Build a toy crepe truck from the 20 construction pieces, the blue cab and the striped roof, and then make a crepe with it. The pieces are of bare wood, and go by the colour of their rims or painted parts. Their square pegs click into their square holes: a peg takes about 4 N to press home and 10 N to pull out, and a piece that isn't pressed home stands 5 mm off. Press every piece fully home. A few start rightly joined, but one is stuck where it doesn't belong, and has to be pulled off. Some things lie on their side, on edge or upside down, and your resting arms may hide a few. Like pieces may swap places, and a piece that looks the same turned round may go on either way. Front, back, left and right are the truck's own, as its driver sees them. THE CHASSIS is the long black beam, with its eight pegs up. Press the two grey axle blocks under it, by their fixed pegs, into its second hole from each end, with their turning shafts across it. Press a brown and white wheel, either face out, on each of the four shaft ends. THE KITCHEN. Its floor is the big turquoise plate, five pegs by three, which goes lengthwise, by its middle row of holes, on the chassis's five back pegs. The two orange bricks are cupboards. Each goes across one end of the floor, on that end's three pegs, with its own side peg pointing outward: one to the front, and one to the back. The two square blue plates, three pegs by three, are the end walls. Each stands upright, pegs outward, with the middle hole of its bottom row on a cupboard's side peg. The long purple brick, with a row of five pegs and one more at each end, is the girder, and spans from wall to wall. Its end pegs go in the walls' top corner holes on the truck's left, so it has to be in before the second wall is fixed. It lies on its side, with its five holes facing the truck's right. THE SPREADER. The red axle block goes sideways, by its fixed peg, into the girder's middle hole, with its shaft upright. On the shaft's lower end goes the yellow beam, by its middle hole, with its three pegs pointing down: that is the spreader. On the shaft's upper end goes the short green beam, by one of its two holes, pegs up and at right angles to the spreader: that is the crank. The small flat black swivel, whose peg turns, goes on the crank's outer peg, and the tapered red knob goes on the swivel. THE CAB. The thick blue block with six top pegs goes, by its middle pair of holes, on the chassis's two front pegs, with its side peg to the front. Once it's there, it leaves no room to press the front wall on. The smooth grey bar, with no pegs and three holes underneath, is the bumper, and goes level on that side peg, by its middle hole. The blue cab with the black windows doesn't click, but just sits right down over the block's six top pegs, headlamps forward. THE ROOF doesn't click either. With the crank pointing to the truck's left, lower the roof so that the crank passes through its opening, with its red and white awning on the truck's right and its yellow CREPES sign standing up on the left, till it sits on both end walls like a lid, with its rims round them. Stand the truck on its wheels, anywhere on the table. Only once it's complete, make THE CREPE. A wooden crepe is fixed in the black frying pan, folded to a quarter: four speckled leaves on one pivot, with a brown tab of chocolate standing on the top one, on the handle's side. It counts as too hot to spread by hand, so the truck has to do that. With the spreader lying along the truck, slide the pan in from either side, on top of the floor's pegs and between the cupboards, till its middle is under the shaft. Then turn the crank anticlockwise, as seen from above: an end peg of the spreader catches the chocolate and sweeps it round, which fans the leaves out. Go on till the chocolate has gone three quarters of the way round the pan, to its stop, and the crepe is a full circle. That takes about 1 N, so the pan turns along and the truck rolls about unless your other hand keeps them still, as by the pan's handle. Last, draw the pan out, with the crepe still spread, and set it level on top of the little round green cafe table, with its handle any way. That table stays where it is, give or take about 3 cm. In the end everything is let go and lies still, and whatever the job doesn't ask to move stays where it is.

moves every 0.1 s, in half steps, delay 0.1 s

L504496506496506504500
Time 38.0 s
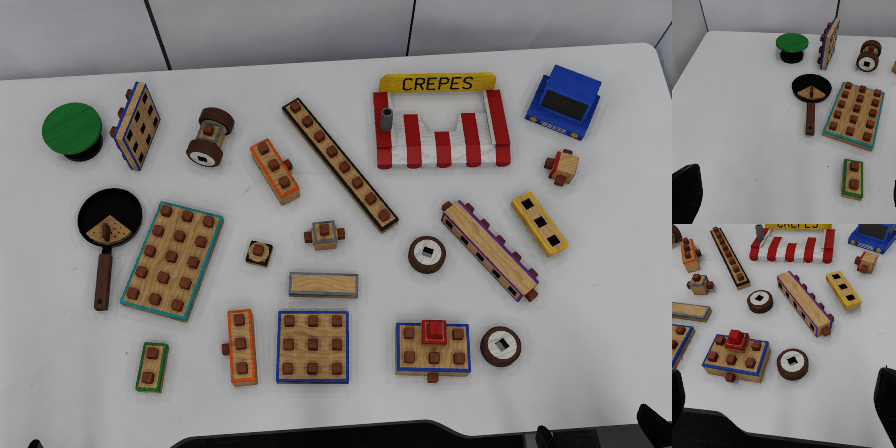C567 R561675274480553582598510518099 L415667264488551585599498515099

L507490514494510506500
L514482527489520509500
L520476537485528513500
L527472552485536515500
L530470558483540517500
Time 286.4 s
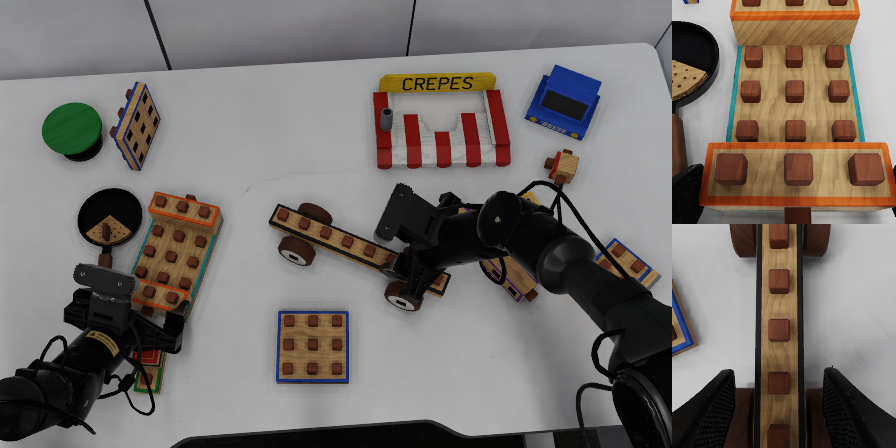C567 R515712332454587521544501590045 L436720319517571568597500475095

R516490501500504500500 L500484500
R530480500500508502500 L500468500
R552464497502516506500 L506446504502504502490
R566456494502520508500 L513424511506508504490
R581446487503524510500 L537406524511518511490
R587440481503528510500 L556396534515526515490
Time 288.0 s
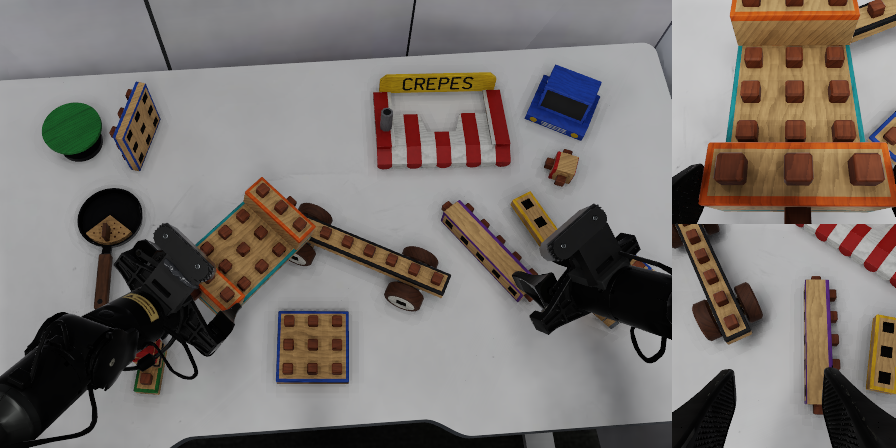C567 R557687318461576552581501559045 L461696315532578553571517432095

R542478442511530509500 L554476461494530500490
R529484456510522507500 L544474469498524500490
R519490459510520507500 L546474463496526500490
R517492459510522507500 L551474455494530498490
R503490476508508502500 L553472451494534496490
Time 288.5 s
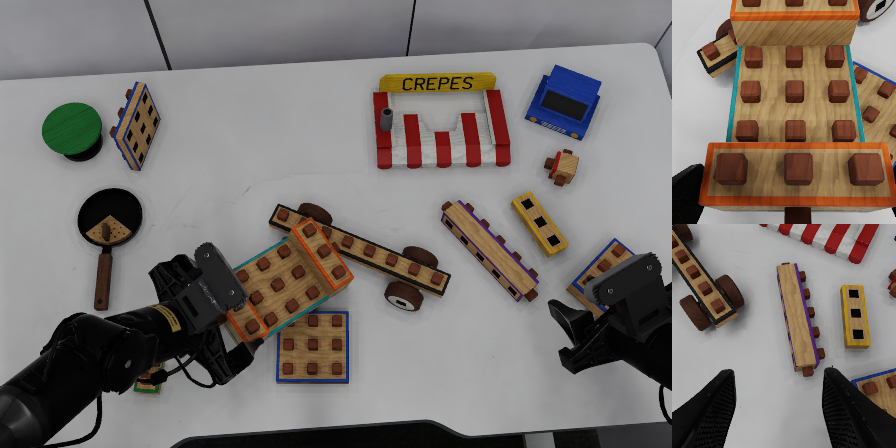C567 R565684306470570565591500542045 L472696304541583537552513415095

R490486497504494500500 L551472451496532496490
R477478519502478494512 L534474470498520496490
R468470530502468492512 L517474489500506494490
R460470536503458488522 L508476502502498494490
R454472539501454486517 L506478506504496494490
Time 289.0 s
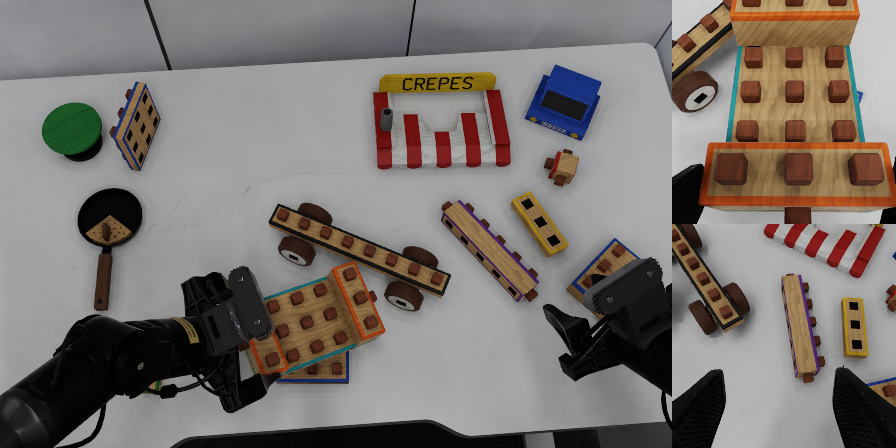C567 R559678310463570561582494557068 L476695299544585529540510409095

R448474539501452484524 L506478506504496492490
R444476539503452484517 L504478506504496494490
R438478538503454484518 L504480506504496494490
R434482538503452486511 L502486506
R428486534503454486505 L502494504
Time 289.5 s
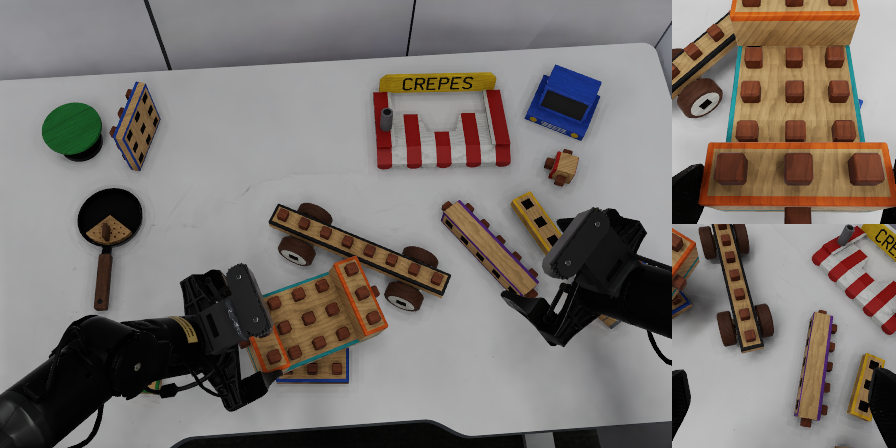C567 R548674318453574548561487578098 L477693299546583531541511410095

R424490531505452486500
R418502523503452486500
R415512517501452486500
R413524507497454486500
R414532501495456486500
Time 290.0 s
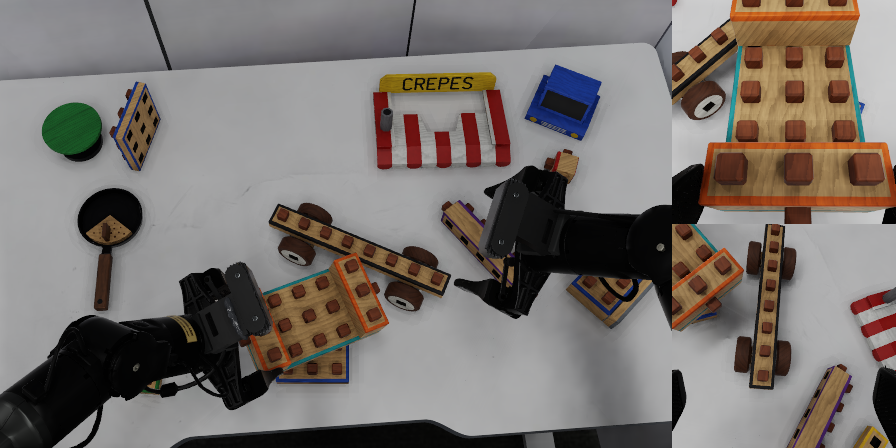C567 R529676322447579531528482594098 L477692300546583532542511410095

R438526498497468488500
R440528494497468490500
R432532492497464488500
R440528492497468490500
R437532486499468490500
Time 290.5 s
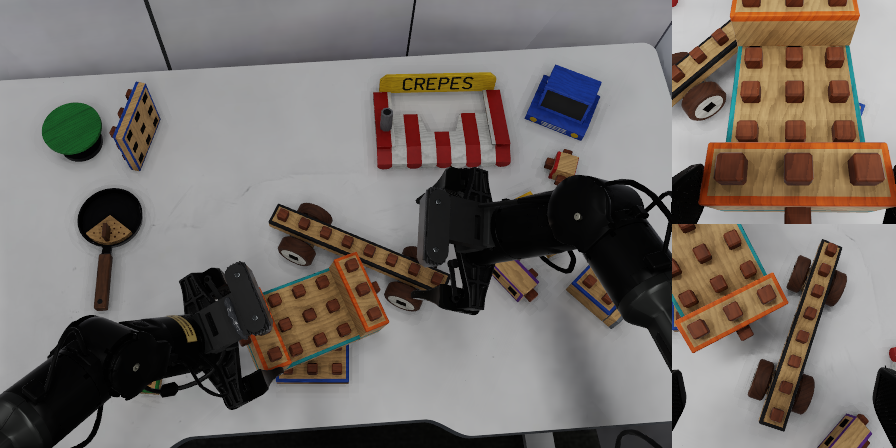C567 R515682320448584516505484599098 L477692300546583532542511410095

R431534482499466490500
R439532482499470490500
R437534480499468490500
R433536476499466490500
R439532476499468490500
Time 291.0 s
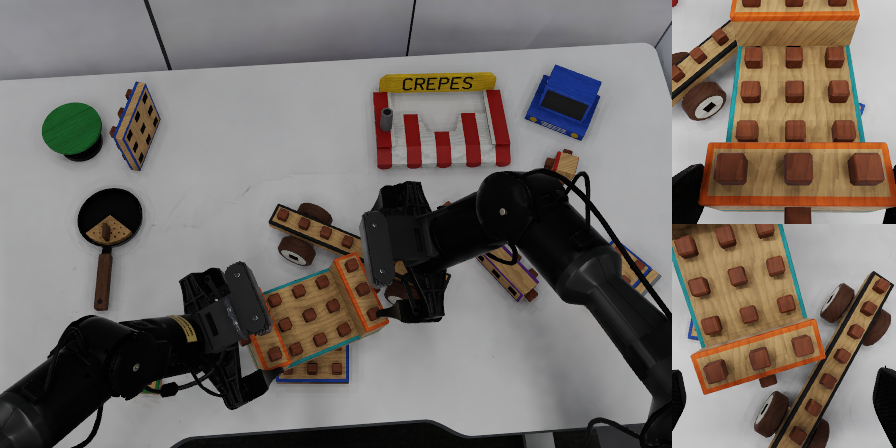C567 R504689317451587505485486598098 L477692300546583532542511410095

R445530475498472492500
R453528477500476492500
R459526477500478494500
R465522482500480494500
R471520488500486496500
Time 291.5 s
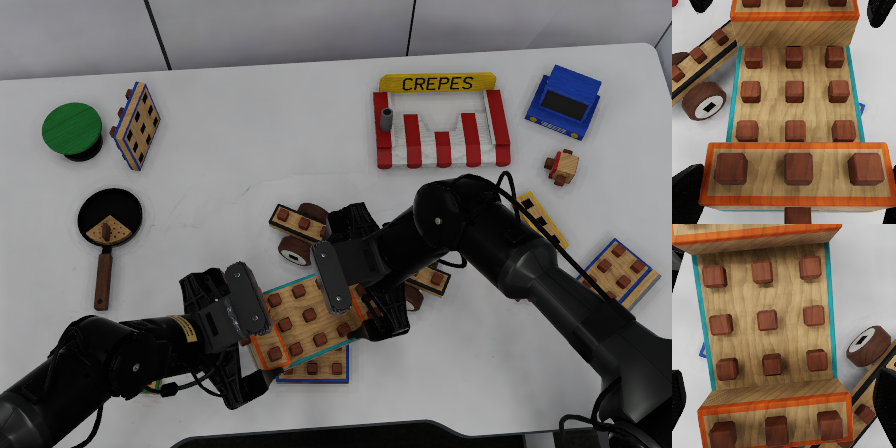C567 R494695311456590496468488594098 L477692300546583532542511410095

R477518491500490498500
R480518493500492498500
R482518495502494498500
R482516497
R482516499502494500500
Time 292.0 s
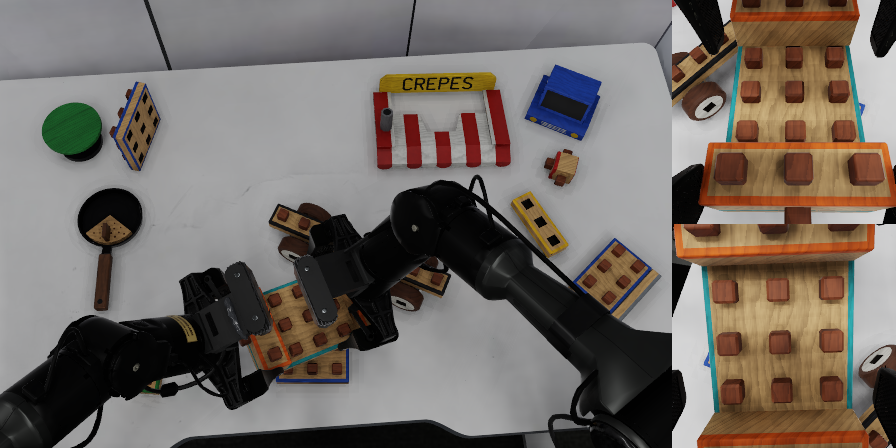C567 R492698309458591493464490593098 L477692300546583532542511410095

R482516499
R486512501
R488506501
R490504501
R490504501
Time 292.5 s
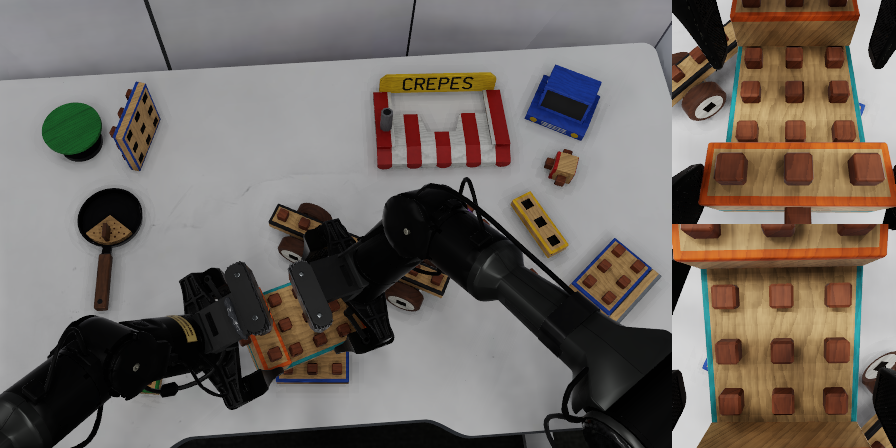C567 R491699309458591493463490592098 L477692300546583532542511410095

R490504501
R490504501
R492504502
R494502502
R496500502
hold
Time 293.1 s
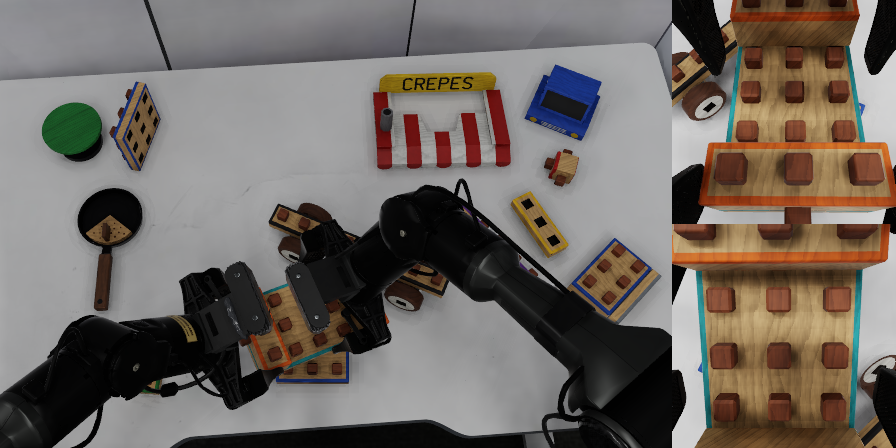C567 R490700309458591493462489592098 L477692300546583532542511410095

R498498500
R498496500
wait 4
R498504500
R494510498
R494514498500500502500
R494518498
R496520496500500502500
R498518494
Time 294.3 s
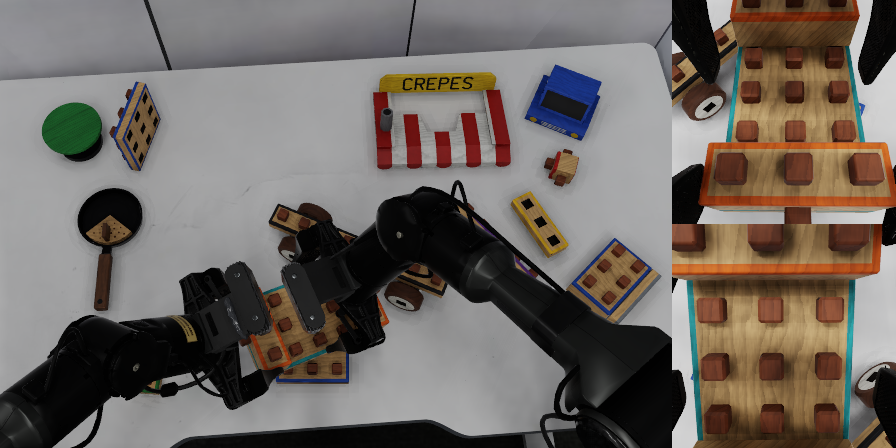C567 R488701309456590494463487592098 L477692300546583532542511410095

R502514494
R504510494
R504510494
R504510494
R504508496
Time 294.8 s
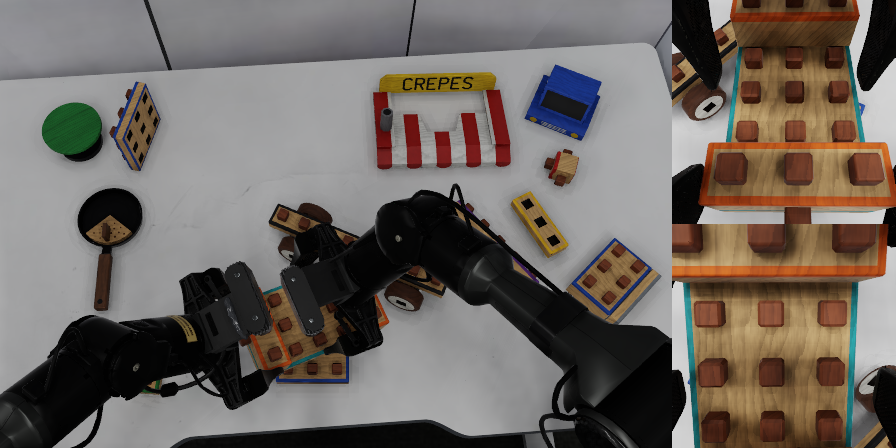C567 R488702309456590494463487592098 L477692300546583532542511410095

R504506496
R502504498
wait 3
R500504500
R498508498
R492518498
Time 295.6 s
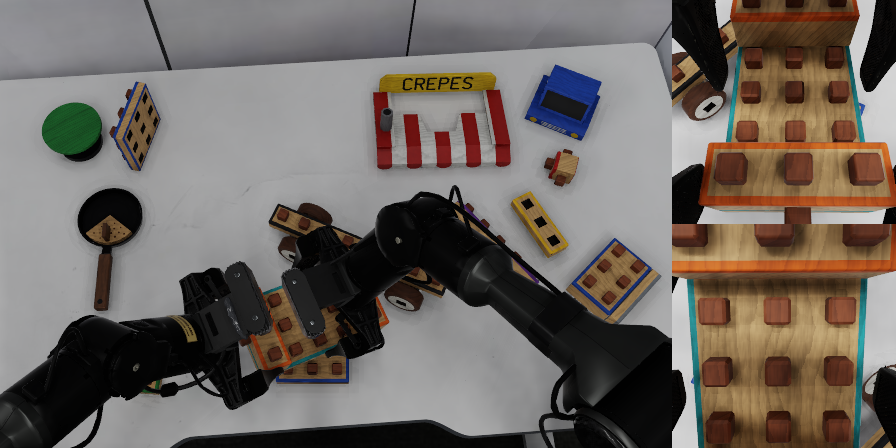C567 R488703309456590494462488592098 L477692300546583532542511410095

R488524497
R486524497
R490514499
R492510500
R492510500
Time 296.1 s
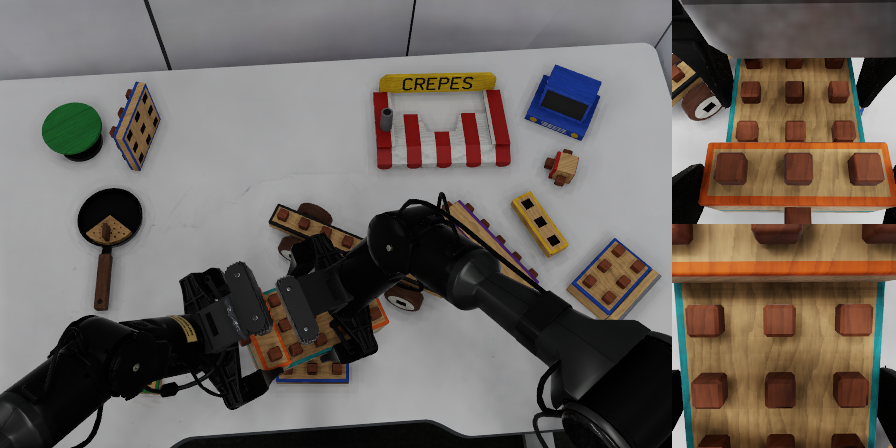C567 R486707308457590494462488592098 L477692300546583532542511410095

R490514499
R492512500
R492512498
R492512500
R494508500
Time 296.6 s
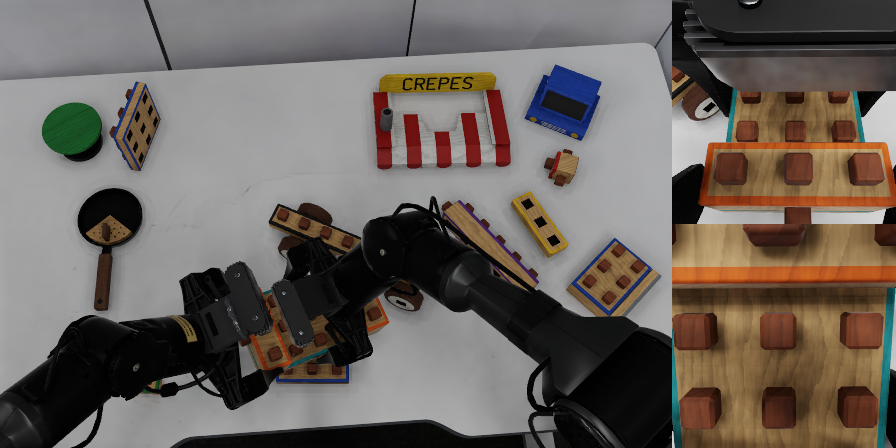C567 R485710308457590494462488592098 L477692300546583532542511410095

R496504500
hold
hold
R498498500498500500460
R500498500498500500460
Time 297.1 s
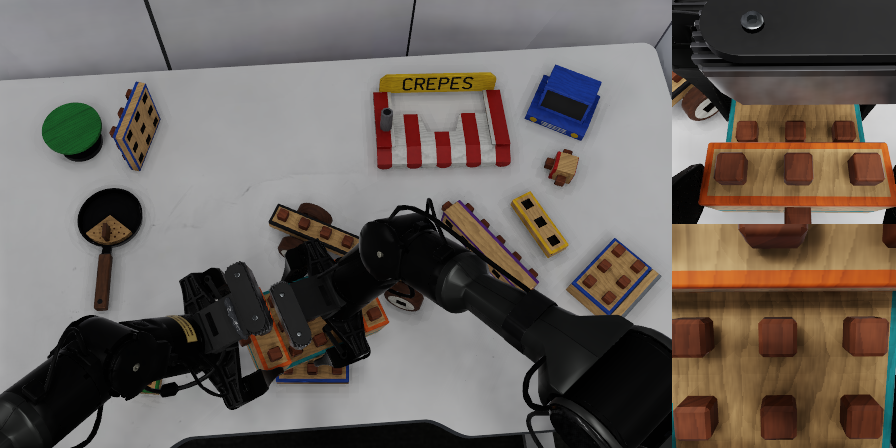C567 R485710308456590494462488592095 L477692299546583532542511410095

R500498500498500500460
R498498502500500500460
R498498502500500500460
hold
hold
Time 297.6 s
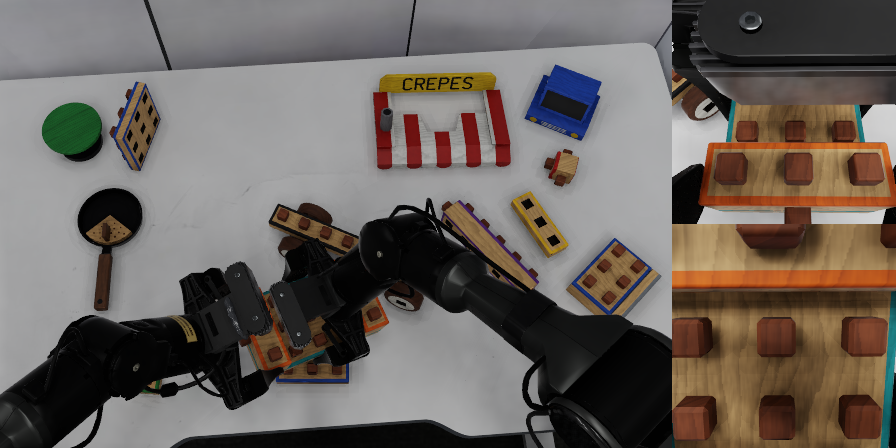C567 R485710308456590494462488592095 L477692300546583532542511410095

hold
hold
L500500498500500500514
L500500498500500500505
hold
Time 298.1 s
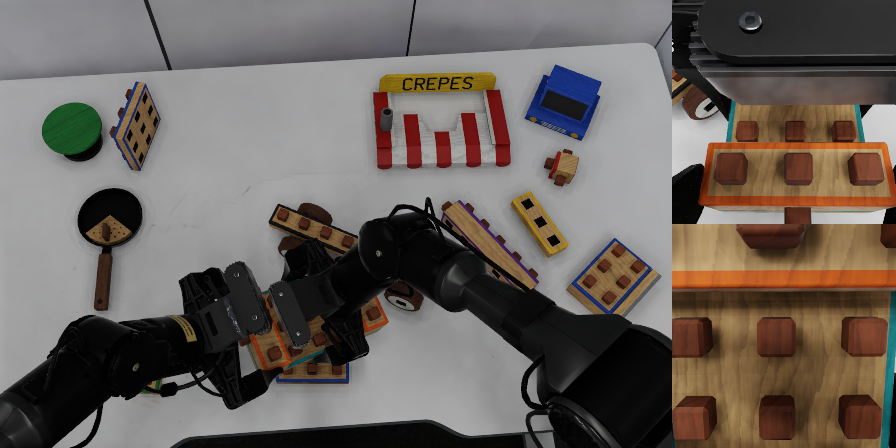C567 R485711308457590493462489592095 L477691300547582533542512410098

R500496500 L498504496
R500494500 L496506496
R500494500 L496506496
R500494500 L491494491
R500494500 L483482485
R500494500 L471464480
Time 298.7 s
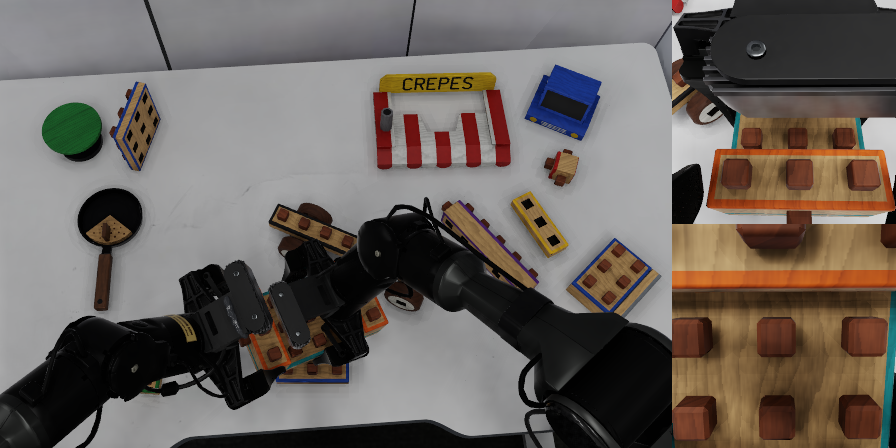C567 R485711308457590493462489592095 L477690299548582533543511410098

R500496500 L463452476
L469468482
L481488489
L488504495498502506500
L490506497
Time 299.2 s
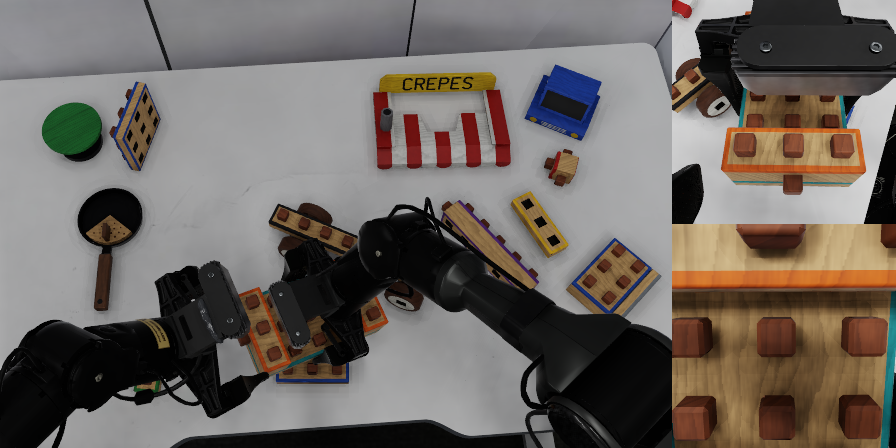C567 R485710308457590494462488592095 L473683296548581533543510410098

L492506500
L492506500
L494506500
L496504500
hold
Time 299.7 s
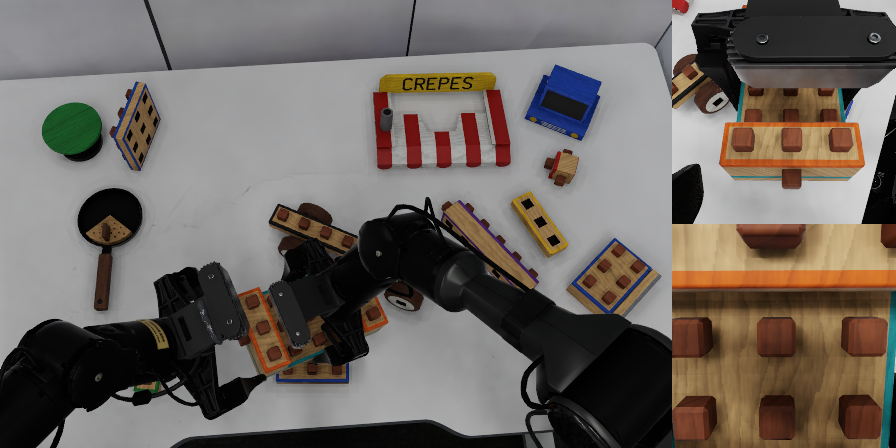C567 R485710308457590494462488592095 L473683296547582532542511410098

hold
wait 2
R512496495498506498490
R527494488494512496490
R545488479491520491490
R558486475489526487490
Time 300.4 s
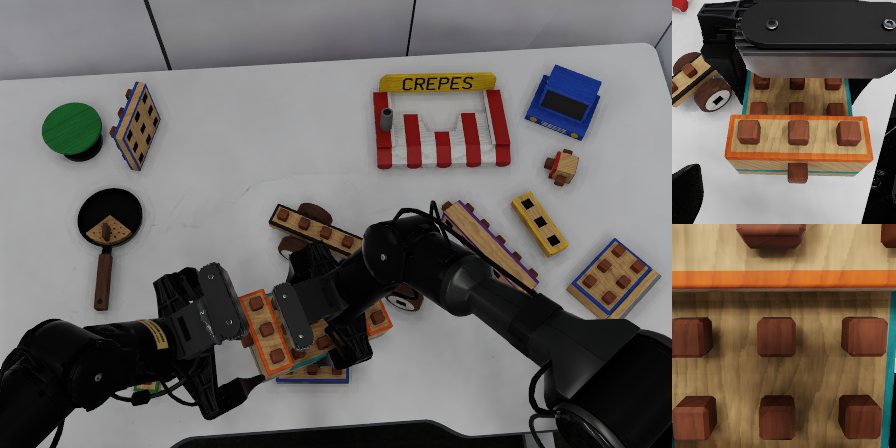C567 R487709306458590494466490594095 L473683296547582532542511410099

R550480497489534487490
R539474522493540488490
R521466553496546492490
R507456575500546494490
R501450586504548498490
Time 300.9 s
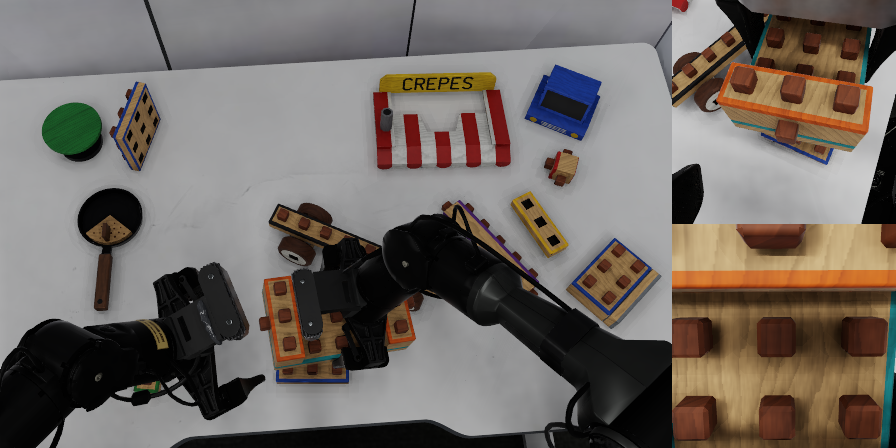C567 R494703310463593500491496599095 L473683296547582532542511410099

R501454588504548498490
R501470586500548498490
R501480586500546496490
R499510584496542494490
R497536582493538492490
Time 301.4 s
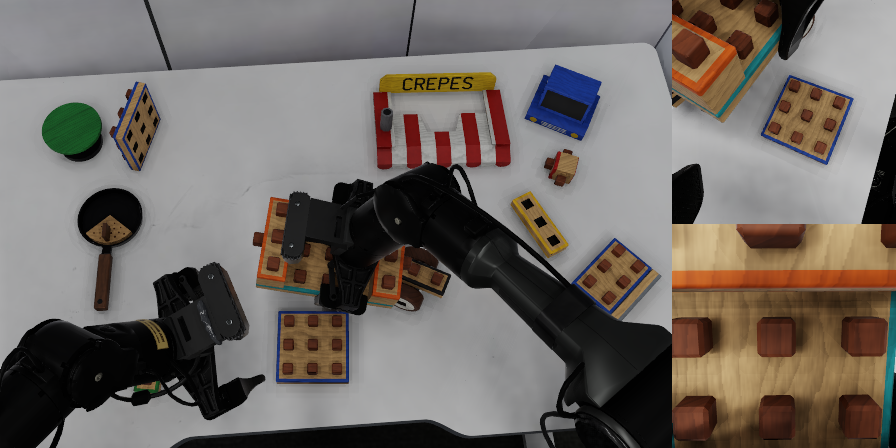C567 R493696328468594513524494597095 L473683296547582532542511410099

R500538562493528492490
R501548552491522491490
R501552546493520492490
R499552546493518492490
R501548542495516492490
